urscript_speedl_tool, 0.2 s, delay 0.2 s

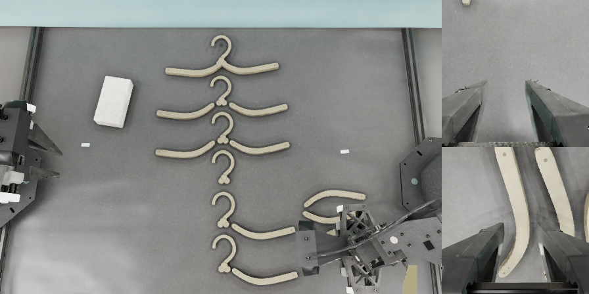R 237 796 24, -2 100 -1, -4 1 100, 26. L -280 640 160, 56 83 -2, -4 0 -100, 29. Camera 818, 0 96 28, 100 0 0

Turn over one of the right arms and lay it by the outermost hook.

speedl(in_tool([0.001, 0.002, -0.002, 0.00, 0.00, 0.00]), a=5) # right
rq_move(152) # right
speedl(in_tool([0.000, 0.000, 0.000, 0.00, 0.00, 0.00]), a=5) # left
rq_move(137) # left
